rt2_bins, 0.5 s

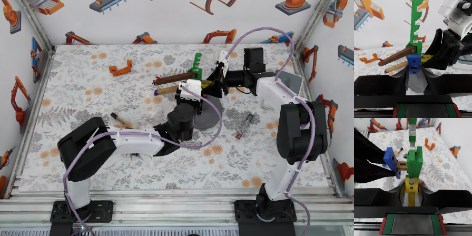R 405 -110 164, 18 94 -29, 98 -19 0, 34. L 360 -63 199, 98 -19 -1, -19 -98 3, 30. Camera -177 -3 948, 50 -1 -87, 0 -100 1

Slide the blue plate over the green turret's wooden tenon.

0 128 128 128 128 128 128 255 128 128 128 128 128 128 255
